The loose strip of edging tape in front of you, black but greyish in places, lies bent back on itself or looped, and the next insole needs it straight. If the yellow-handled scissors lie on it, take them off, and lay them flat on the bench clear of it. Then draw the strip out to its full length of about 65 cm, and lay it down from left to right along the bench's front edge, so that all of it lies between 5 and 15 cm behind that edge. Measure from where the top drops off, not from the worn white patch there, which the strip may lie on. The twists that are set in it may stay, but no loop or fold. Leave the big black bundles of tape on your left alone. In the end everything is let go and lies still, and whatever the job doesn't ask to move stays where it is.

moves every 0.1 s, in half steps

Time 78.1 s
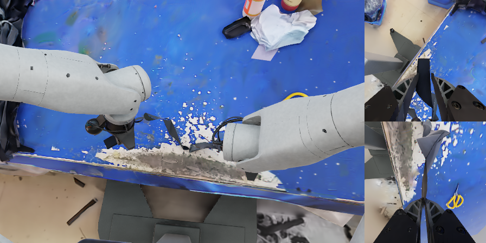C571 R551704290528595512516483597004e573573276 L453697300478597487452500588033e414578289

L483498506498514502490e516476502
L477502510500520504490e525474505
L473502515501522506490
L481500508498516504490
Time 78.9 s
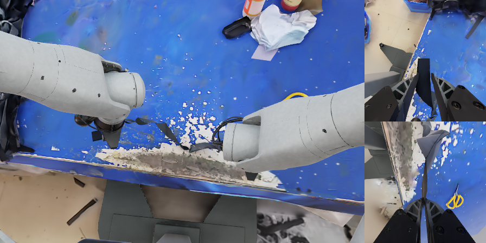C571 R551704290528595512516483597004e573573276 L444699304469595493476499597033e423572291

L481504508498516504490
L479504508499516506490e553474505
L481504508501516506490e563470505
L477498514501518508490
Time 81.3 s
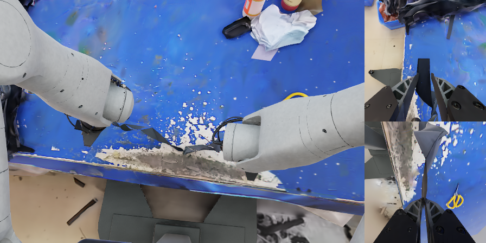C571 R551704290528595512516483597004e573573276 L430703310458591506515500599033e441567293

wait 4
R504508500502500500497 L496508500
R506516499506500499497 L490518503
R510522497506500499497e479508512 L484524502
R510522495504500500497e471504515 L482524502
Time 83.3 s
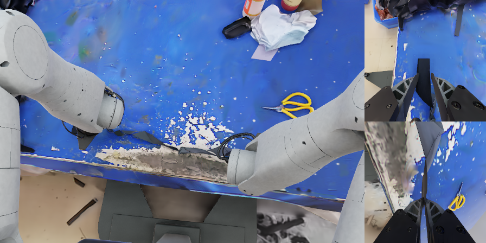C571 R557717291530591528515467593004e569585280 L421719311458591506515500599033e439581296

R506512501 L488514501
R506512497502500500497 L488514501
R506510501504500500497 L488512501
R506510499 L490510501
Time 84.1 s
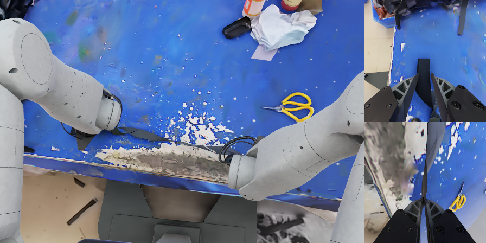C571 R558721291531590531514463592004e569589280 L419724312459591507515500599033e438586296

R504508500502500500497 L490506499
R506506501 L490506501
R504504500502500498497 L490506501
R504504500 L492506501
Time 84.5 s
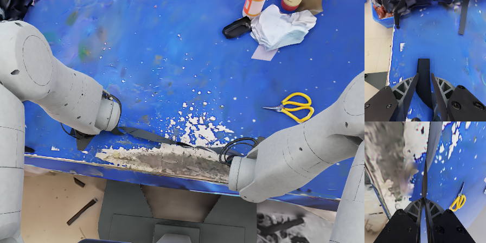C571 R559722291531589532514462591004e569591280 L418725312459591507515500599033e438587296

R504506498502500500498 L492506499
R502506502 L490506499
R504508500 L490506499
R506508499502500498497 L490506501
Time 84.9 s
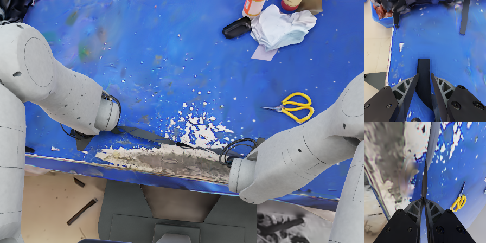C571 R559723291531589533514461591004e569592280 L418726312459591507515500599033e438588296

R506506499 L490508501
R506506497502500500497 L490508499
R504504500 L490504499
R506504497 L492500499
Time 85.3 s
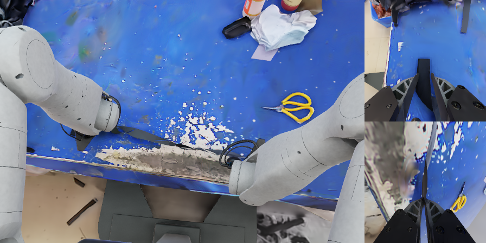C571 R559724291531589535514459590004e569593280 L417727312459591507515500599033e438589296

R506502499 L490500499
R506502499 L492500499
R506502499 L492500499
R506502499 L492498499
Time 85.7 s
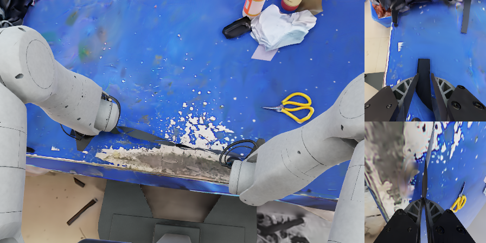C571 R559724291531588535514459590004e569593280 L417727312459591507515500599032e438589296

R506500497 L492498499
R506500497 L494498501
R506500497 L494498501
R506500497 L494498501
R506500497 L494498501
R506500497 L494498501
R506500497 L494498501
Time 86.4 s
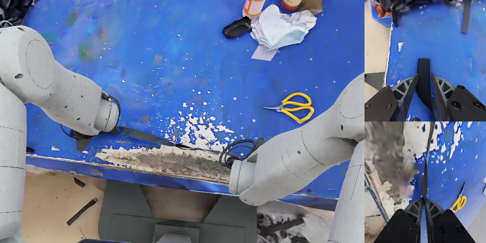C571 R559724291531588535514459590004e569593280 L417727312459591507515500599032e438589296

R506500497500500498540 L494498501500500500522
R506500497500500498540 L494498501500500500522
R502500498500500500539 L502500500500500498518
R500500500500500500520 L506500499
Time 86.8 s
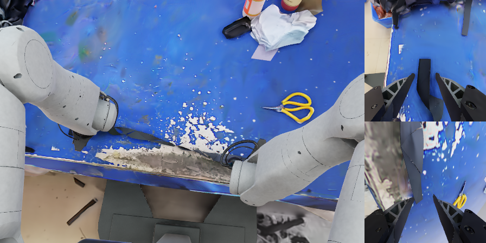C571 R560724291531588535514459590050e569593280 L416727312459591506515500599053e437589296

R498500500500500500507 L504500500
L504500502
R491478493 L502476500
R484456484 L500452500
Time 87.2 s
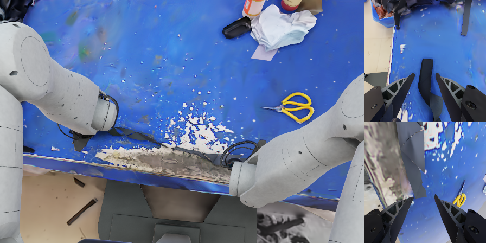C571 R559721289532588535514459590054e570591279 L416724311459591506515500599053e437585295

R500430482 L487426507
R522414482 L473410509
R533422486 L471418511
R529438489 L473434511
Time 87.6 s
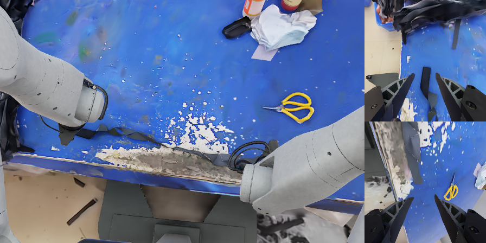C571 R563706285531588535514460590054e575578276 L412709312459591506515500599053e434572293

R517468494 L485464508
R508490499 L494488505
hold
hold
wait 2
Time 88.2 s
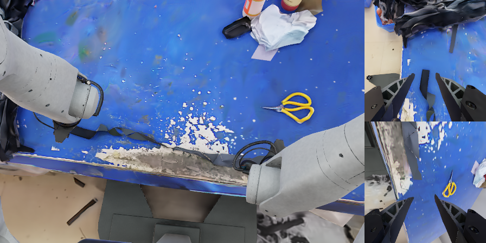C571 R564704285531588535514459590054e576574275 L411706313459591507515500599053e434568292

R488502501496500500512
R476506503492500503512
R469508509492500503507
R471508509490502503500
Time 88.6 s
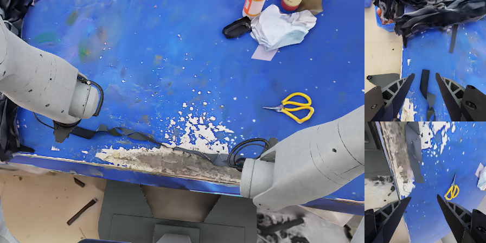C571 R560705285530591529515465593066e574574276 L411706313459591506515500599053e434568292

R479506508494500503500
R481504508496500502500
R476508504492500503500
R471510507490500503500
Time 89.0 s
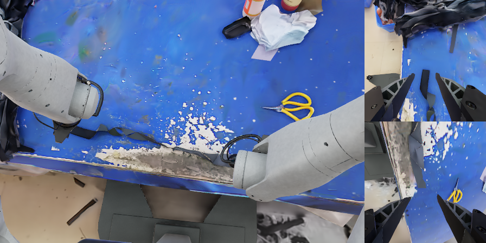C571 R556706285529593525516470594066e572574277 L411706313459591506515500599053e434568292

R471510509490500503500
R471508509492500503500
R471508507492500503500
R472510505492502503500
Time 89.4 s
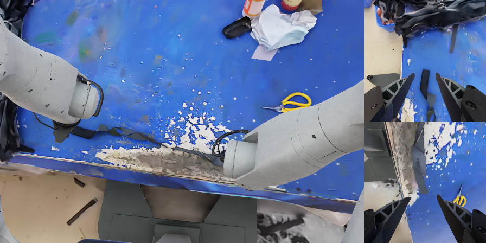C571 R551708286527595518517477596066e569575279 L411706313459591506515500599053e434568292

R475512507492500503500
R473514507492500503500e467504514
R473514509494500501500e465506514
R475514509494498501500
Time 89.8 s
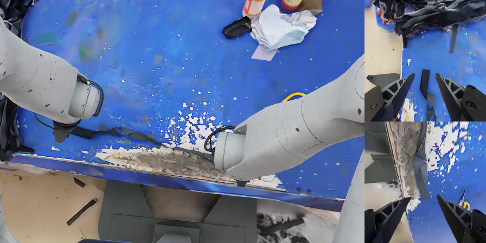C571 R546711287526596513518483597066e564576281 L411706313459591506515500599053e434568292

R473516507494498503500
R473516509494498503500
R473516507494500503500
R483508508
